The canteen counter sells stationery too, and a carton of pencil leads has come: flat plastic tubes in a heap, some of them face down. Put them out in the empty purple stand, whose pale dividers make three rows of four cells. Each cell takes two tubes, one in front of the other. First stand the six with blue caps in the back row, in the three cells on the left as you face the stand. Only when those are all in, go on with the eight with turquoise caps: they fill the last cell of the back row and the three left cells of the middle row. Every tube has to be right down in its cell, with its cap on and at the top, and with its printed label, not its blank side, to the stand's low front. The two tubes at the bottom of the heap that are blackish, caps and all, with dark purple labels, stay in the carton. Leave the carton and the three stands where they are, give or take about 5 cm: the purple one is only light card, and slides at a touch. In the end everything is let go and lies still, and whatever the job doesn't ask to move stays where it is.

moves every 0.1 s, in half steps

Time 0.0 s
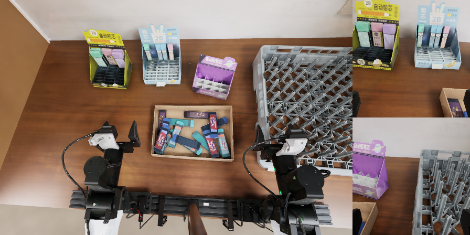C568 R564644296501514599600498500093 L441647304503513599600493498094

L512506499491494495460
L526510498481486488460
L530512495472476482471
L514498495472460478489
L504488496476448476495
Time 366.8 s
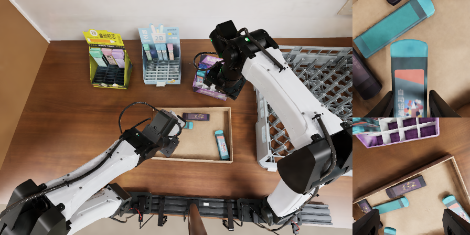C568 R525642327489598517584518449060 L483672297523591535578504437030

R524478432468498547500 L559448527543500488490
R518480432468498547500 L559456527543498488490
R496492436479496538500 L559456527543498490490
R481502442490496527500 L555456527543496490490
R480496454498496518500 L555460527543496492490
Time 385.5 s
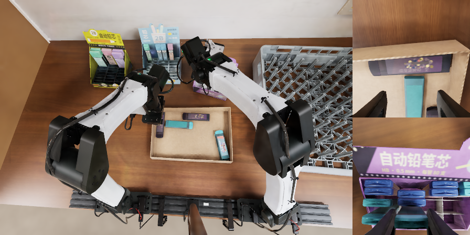C568 R521656356522579558594499465030 L468671314500600500509500600044

R501512508
R503510510
R503504510
R505500506
R502498504
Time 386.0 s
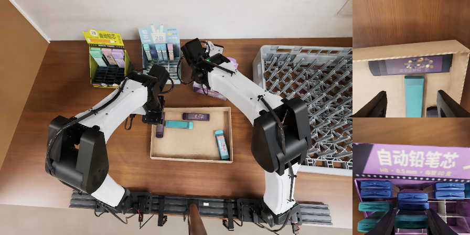C568 R521658357523579557594498465030 L468671314500600500509500600044

R502496504
R502496504
R502496504
R502496504
R502496502
R502496502
R500496502
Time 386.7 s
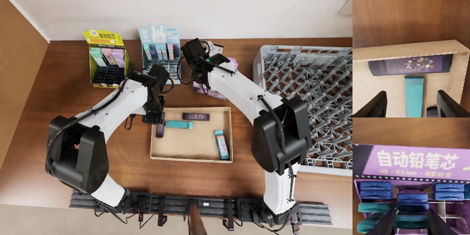C568 R521658357523578558594498465030 L468671314500600500509500600044

hold
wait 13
R500498500500500500515 L502500500
R500498500500500500515 L506500499
R498500500498498500510 L510500499
R498500498 L514498501
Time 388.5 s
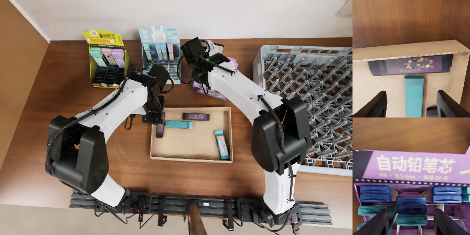C568 R521657358524578558594497465043 L468671314499600500509500600044

R493488491498498502500 L518498500
R488476483500496504500 L524498500
R488462477502500504500 L528498497
R489448469507502505500 L530498499
R486432451509502505517 L532498499
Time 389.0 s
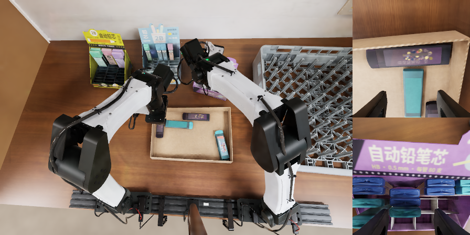C568 R522657355526579555593494465048 L472671314500600500509500600044

R484422435509500507517 L534498499
R508428433507500507508 L532498497500500500500
R527444443507500507500 L526498500
R538464452 L522498498
R534474459 L520500498
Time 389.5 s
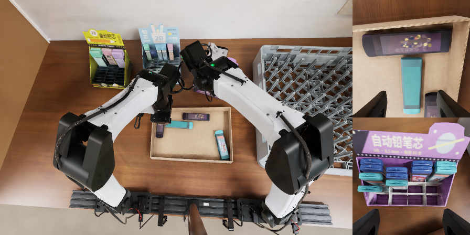C568 R523648345525578558594496465060 L476670314500600500510500600044

R527478469500500504500 L516500499
R524478474 L516500499
R522480474 L514500499
R522482472 L516500499
R520482474 L514500499
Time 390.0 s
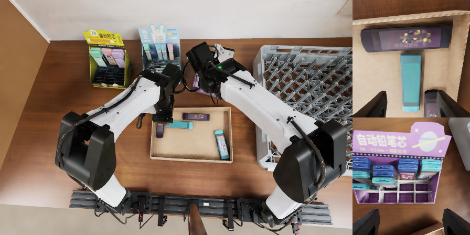C568 R527647343526578557593496464060 L477670314500600500509500600044

R518482474 L514500497
R518484474 L514500497
R514484477 L514500497
R508484481501498506500 L512500499
R505486484501496506500 L510500499
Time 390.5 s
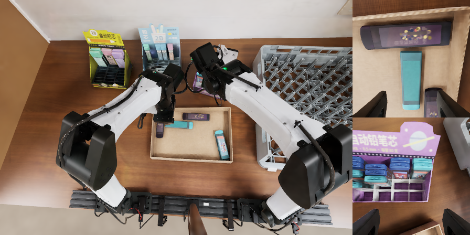C568 R529646341526578557593495464060 L478670314500600500509500600044

R503488484501496506500 L510500499
R503488484501498506500 L508502497
R505488484 L508502497
R503488490 L508502497
R501494494 L504500500
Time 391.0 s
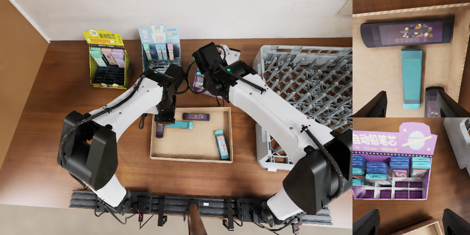C568 R530644340524578558594498465060 L479670313499600500510500600044

hold
R500506496
hold
hold
hold
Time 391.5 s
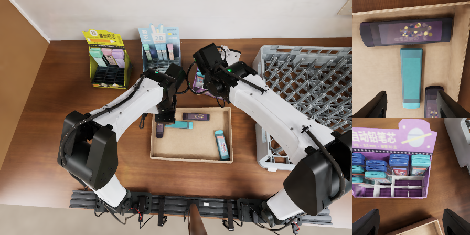C568 R530645339523579557594498465060 L479670314499600500509500600044

hold
L504510500
L510520499
L514534499502502498500
L516542497
L511546487
L505540484
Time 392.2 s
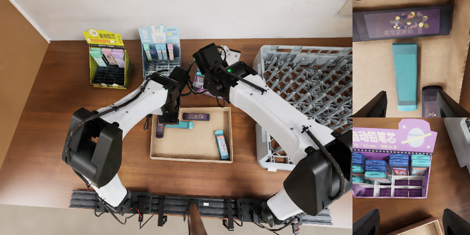C568 R530645339523579557594498465060 L483675315501600502511498599044

L503534484
L501532488
L503532488
L501534486498500500500
L501532484
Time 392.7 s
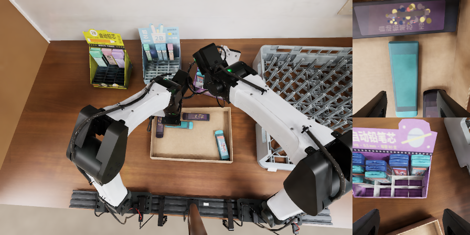C568 R530644339523579557594498465060 L484678315501600503510497599044

L501530484
L501526486
L499524486
L495520486
L495518486
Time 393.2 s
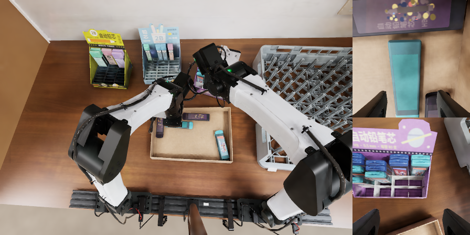C568 R530644339523579557594498465060 L485680314501600503510497599044

L495516486
L495516486
L495516486
L495512490
L497506494
L500504498
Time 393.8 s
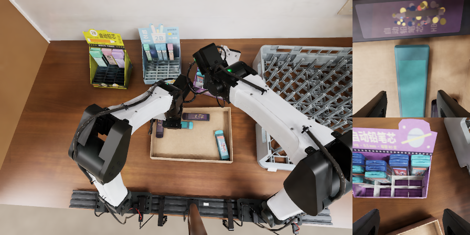C568 R530644339523579557594498465060 L484682313500600501510498599044

hold
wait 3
L498504502
L494508505498498500500
L490510505
L492512505
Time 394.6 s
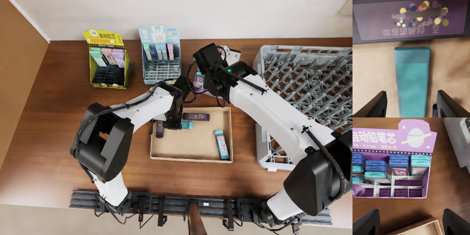C568 R530644339523579557594498465060 L484683313500600501510499599044

L494514505
L496516502496500500500
L496516500
L498508502
L499500506
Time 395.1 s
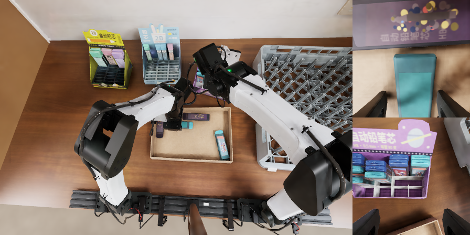C568 R530644339523579557594498465060 L484687313499600499510501599044

L499496506
L499496506
L499496506
L499496506
L499496506
L501496506
L501496506
L502496504
L502496504
L502496504
L502496504
L502496504
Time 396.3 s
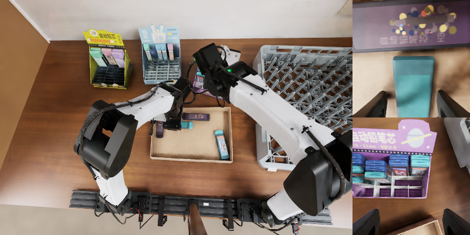C568 R530644339523578557594498465060 L484687313499600499510501599044

L502496504
L500498504
hold
hold
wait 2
R503488490502484502500 L500500500500500500478
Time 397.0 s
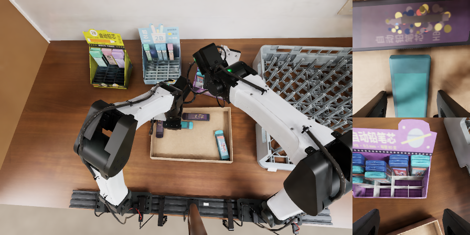C568 R530644340523578558594498466060 L484686313500600500510500599039

R506478477506470503500 L500500500500500500478
R511472463505458506500 L500500500500500500490
R508472459503450506500 L500500500500500500493
R502480458500444504500 L504482504502500500493
R496488456500442502500 L507464507504500498493
